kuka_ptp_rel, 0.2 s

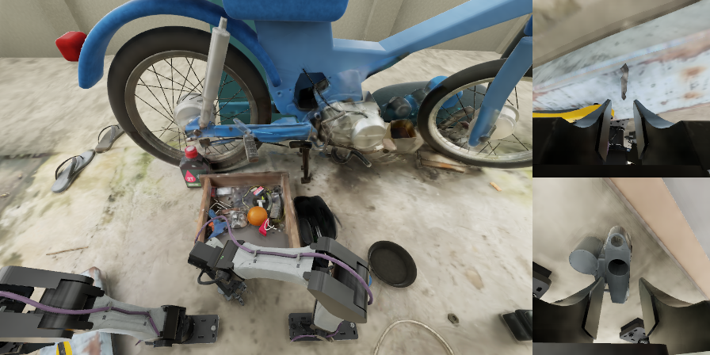R joints 69 93 59 -45 11 21, 123 55 64, 25 11 -96, 72 -69 11, 46. L joints 93 110 89 -71 -1 -5, -19 519 106, -2 -5 -100, 99 14 -3, 29. Camera -91 -12 820, 64 -4 -76, -2 -100 3

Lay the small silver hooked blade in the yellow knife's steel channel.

R: PTP_REL {A1 0.57, A2 -1.36, A3 2.35, A4 -4.16, A5 0.08, A6 0.60}
R: GRIP(46.1)
L: PTP_REL {A1 0.03, A2 0.43, A3 -0.43, A4 0.52, A5 -0.02, A6 -0.08}
L: GRIP(28.0)
